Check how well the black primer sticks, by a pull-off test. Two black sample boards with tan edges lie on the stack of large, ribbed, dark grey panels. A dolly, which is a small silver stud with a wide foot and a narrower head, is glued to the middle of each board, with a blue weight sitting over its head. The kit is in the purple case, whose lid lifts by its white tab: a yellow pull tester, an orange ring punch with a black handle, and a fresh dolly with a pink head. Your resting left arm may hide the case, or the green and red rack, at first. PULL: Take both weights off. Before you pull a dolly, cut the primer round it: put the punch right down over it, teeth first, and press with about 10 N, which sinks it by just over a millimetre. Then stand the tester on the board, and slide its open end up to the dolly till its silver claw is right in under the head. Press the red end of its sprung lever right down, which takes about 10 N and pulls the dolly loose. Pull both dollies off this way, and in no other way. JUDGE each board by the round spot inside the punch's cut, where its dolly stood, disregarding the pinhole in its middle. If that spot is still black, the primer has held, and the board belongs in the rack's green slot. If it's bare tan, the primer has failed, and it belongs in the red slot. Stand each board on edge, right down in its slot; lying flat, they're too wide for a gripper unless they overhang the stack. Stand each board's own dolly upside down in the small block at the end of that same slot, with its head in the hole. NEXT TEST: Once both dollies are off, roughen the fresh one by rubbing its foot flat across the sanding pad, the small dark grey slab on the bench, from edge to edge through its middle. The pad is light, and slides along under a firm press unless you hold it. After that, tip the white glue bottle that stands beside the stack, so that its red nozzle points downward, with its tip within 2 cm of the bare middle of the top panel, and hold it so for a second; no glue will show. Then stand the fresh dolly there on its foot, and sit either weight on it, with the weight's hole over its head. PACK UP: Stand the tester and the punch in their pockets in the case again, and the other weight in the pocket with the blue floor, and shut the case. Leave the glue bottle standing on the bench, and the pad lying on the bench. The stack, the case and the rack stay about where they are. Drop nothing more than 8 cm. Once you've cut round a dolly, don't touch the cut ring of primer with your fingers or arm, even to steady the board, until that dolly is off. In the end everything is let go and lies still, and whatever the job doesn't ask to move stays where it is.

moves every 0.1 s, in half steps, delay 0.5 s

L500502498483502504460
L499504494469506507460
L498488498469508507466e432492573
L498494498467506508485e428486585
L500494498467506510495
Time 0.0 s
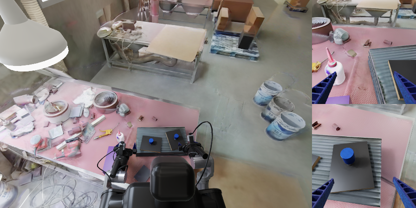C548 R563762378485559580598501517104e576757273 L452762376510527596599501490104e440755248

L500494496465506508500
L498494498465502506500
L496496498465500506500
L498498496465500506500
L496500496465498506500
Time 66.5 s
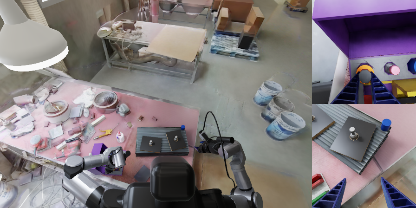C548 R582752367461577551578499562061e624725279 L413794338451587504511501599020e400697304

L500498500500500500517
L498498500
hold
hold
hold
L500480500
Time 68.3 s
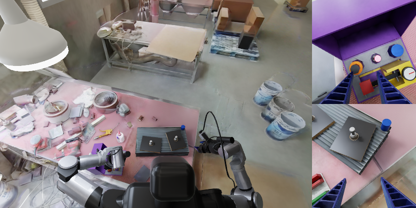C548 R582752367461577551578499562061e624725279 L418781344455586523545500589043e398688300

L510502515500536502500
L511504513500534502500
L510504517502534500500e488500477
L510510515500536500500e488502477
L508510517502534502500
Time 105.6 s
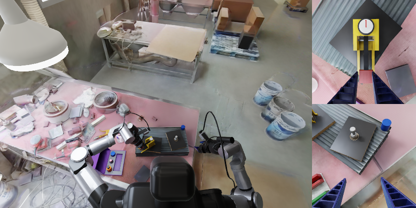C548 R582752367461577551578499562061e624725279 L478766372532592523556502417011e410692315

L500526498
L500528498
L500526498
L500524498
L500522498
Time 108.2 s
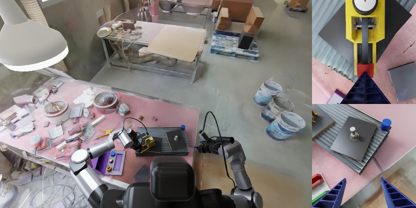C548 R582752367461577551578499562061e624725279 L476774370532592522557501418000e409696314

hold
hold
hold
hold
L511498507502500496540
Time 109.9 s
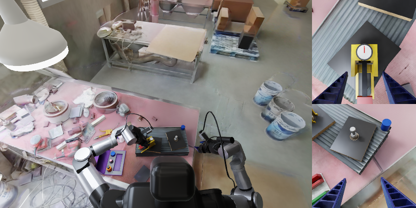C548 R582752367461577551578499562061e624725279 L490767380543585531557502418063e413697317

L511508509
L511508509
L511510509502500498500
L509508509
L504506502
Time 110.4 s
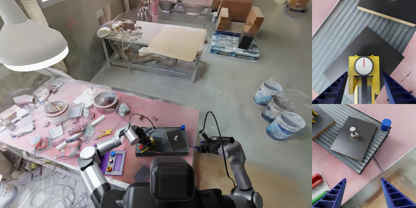C548 R582752367461577551578499562061e624725279 L495771382544584531557501418063e417700320

hold
hold
hold
L500502502500500500470
L500502500500500500470
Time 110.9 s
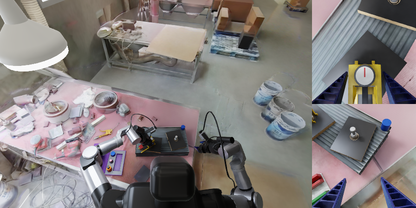C548 R582752367461577551578499562062e624725279 L497773384545584532557501418063e419702321

L502500500500500500482
L502500500500500500486
L502500498500500500486
L502500498500500500486
L491500493
L481500486
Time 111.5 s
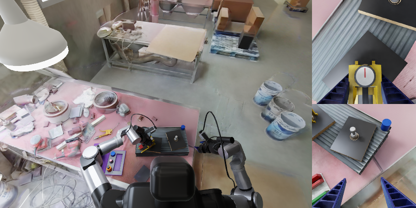C548 R582752367461577551578499562062e624725279 L497773384544584532557501418048e419702321

L476500481
L474500479
L476502481
L480502484
L483500486
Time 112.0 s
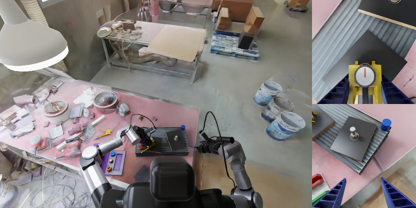C548 R582752367461577551578499562062e624725279 L495773383544584532557501418048e417701319

L483488486
L481476486
L491480493
L500492498
L504498498
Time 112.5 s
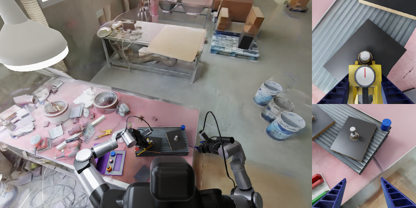C548 R582752367461577551578499562062e624725279 L489773379544584532557501418048e412700315

hold
hold
L480470496500488500490
L461444492500474500490
L449456492502468500490
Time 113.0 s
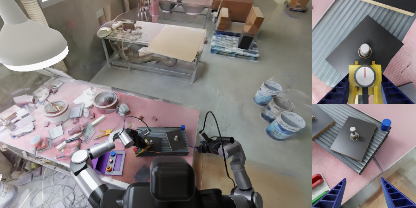C548 R582752367461577551578499562062e624725279 L486770377544584532557501418048e408697312

L447482488500466500490
L441496484498464502490
L441496484500464502490
L439500483500464502490
L434504481498464502490
L461502488498480502490
L461508490500484502490
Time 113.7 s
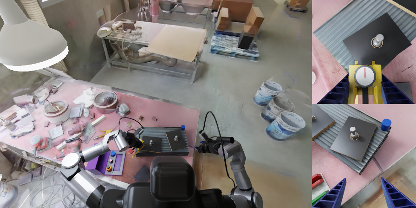C548 R582752367461577551578499562062e624725279 L473763375532584543580500440048e401691306

L445514488500474500490
L443516486498476500490
L447520484500482500490
L441528486500482500490e485504468
L438534481498480502490e485506470
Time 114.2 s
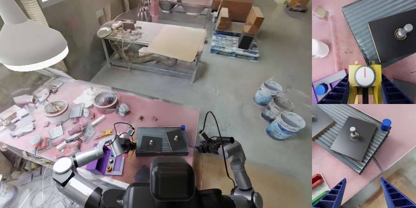C548 R582752367461577551578499562062e624725279 L459764371518585549593501464048e397687298

L459520491500486500490
L461522490500490500490
L449532488500488500490
L439540485498486502490
L457528491498488502490
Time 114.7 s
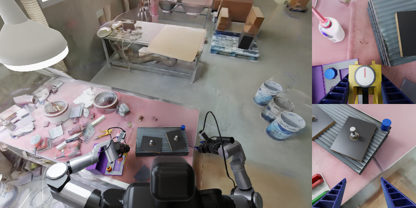C548 R582752367461577551578499562062e624725279 L443770367507585551599501484048e393686291

L476530495500494500490
L488534499
L490536495498498500490
L492528497
L494522499
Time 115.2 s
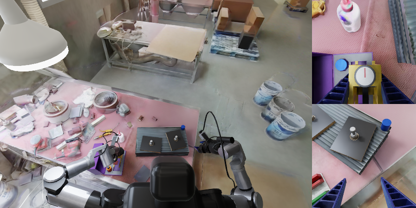C548 R582752367461577551578499562062e624725279 L432777364502586551600501494048e391687287

L494518499500498500490
L496514502
L496514500
L496514500
L496514500
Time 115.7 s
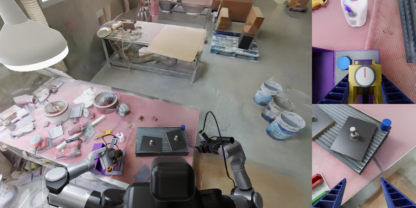C548 R582752367461577551578499562062e624725279 L429785364501586551600501495048e391690287

L498510500
hold
hold
hold
hold
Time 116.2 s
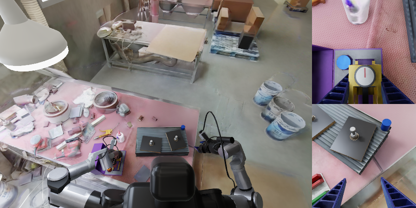C548 R582752367461577551578499562062e624725279 L429789364501586551600501496048e391692287

L498506502498498500490
L498512502
L498506502
L498506502
L496512502498500502490
L498510500
L498506502
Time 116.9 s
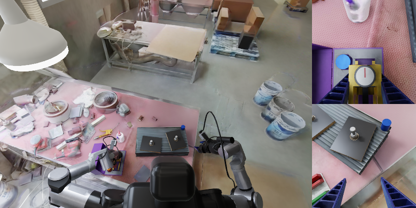C548 R582752367461577551578499562062e624725279 L428790364501586551600501497048e391693287

L500506504
L500508502
L500508500
L498508502
L498508504
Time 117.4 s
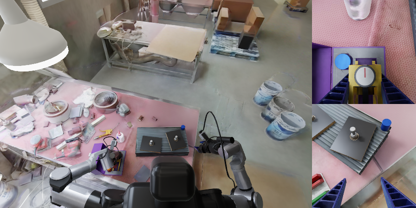C548 R582752367461577551578499562062e624725279 L428793364500587550600502497048e392695288

L496506502
L496504500502500500490
L496506500504500500490
L496508498506500501490
L496508496
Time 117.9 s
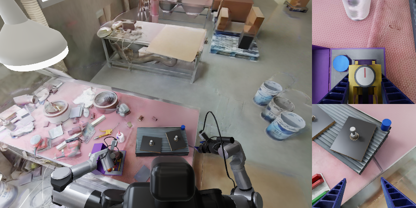C548 R582752367461577551578499562062e624725279 L428794365500587550600501497048e392697289

L496506496504500500490
L496502498
L496502498
hold
hold
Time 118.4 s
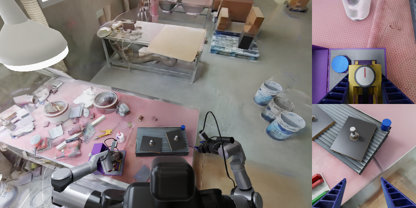C548 R582752367461577551578499562062e624725279 L428796364501585553600501497048e392698288

hold
hold
L498500500500500502514
L498500500500500502513
L500500500500500500509
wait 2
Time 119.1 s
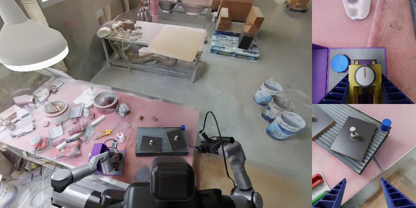C548 R582752367461577551578499562062e624725279 L428797364501584554600501497048e392699287

hold
L502480498
L500460496
L516436500502504500500
L530424501
L551444510500510500500
L567468515500516500500
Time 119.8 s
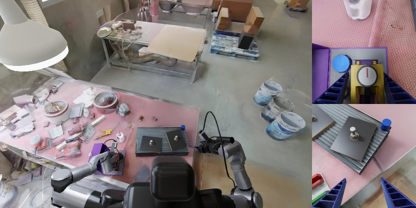C548 R582752367461577551578499562062e624725279 L427796364500584554600501497059e392697287

L575478516500516498500
L547484513502510498500
L547486513502508498500
L561484513500512500500
L575478516500516500500
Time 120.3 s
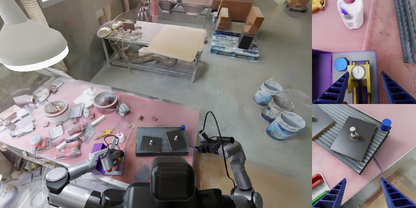C548 R582752367461577551578499562062e624725279 L436782365503584553600502491059e392691288

L547484513500510500500
L547486513500510498500e516522522
L559484514500512500500e521528530
L571482516500512500500
L545486513500508500500
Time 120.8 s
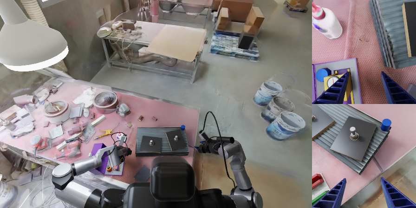C548 R582752367461577551578499562062e624725279 L451778368509584553598502480059e395696295

L545486513500510498500
L557484516500512500500
L570480518500514500500
L545488511500510500500
L545490511500508500500
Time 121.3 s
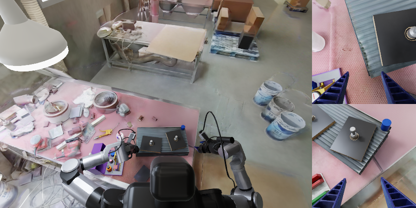C548 R582752367461577551578499562062e624725279 L464774372514584552596501471059e401701303

L559490514500512500500
L572486518500514500500
L543492511500508502500
L545492511500510500500e530516519
L557496514500512500500e542520525
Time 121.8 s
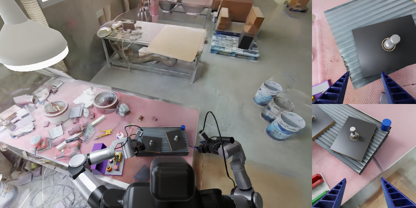C548 R582752367461577551578499562062e624725279 L478771375519585550592501462059e408703311

L571494516500512498500
L545494511500508500500
L545496511500510500500
L559498514500512502500
L571496516500514500500
